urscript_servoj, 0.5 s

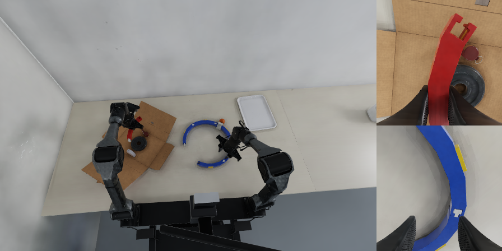R joints 12 98 -52 17 50 54, 265 -193 76, -6 20 -98, -81 -59 -7, 44. L joints 0 118 -95 0 64 27, 440 305 123, 12 0 -99, -43 -90 -5, 18. Camera -99 27 1070, 49 -3 -87, -7 -100 0
servoj([0.2136, 1.7159, -0.9123, 0.3042, 0.8738, 0.9481]) # right
rq_move(143) # right
servoj([-0.0032, 2.0533, -1.6563, 0.0018, 1.1253, 0.4733]) # left
rq_move(209) # left

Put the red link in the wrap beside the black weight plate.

servoj([0.1110, 1.7959, -1.0294, 0.1701, 1.0006, 0.6186]) # right
rq_move(141) # right
servoj([0.0990, 2.1425, -1.5978, -0.0078, 1.0814, 0.7058]) # left
rq_move(255) # left
